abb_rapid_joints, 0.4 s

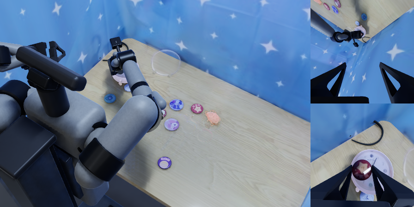R joints -28 -18 -51 -61 19 47 -1, 490 245 58, 37 53 -76, 81 -58 0, 51. L joints -161 160 -122 -141 -40 -62 -74, 197 269 341, 76 3 -65, -37 83 -41, 90. Camera -330 -496 1177, 52 35 -78, 56 -83 0
T_ROB_R: MoveAbsJ [-28.1,-18.1,-50.8,-61.2,18.8,47.5,-1.1], vmax, fine, tool0;
T_ROB_R: g_MoveTo 50.7;
T_ROB_L: MoveAbsJ [-161.4,160.1,-122.5,-141.1,-40.1,-62.4,-73.8], vmax, fine, tool0;
T_ROB_L: g_MoveTo 89.5;

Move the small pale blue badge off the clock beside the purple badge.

T_ROB_R: MoveAbsJ [-28.0,-18.1,-50.9,-61.2,18.8,47.4,-1.1], vmax, fine, tool0;
T_ROB_R: g_MoveTo 65.7;
